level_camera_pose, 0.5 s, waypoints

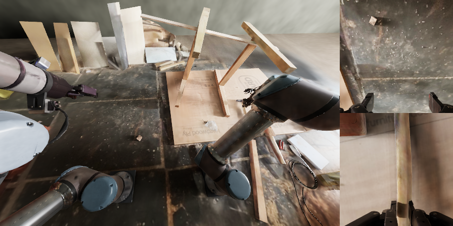R 732 719 521, 0 100 -1, -99 0 13, 21. L -363 336 284, -2 89 46, -100 1 -5, 88. Camera 771, 2 86 51, 100 -3 0
R683680380500600499401500513021 L409584321498589546400501495088

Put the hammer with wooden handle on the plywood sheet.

R683681380500600500401500513046
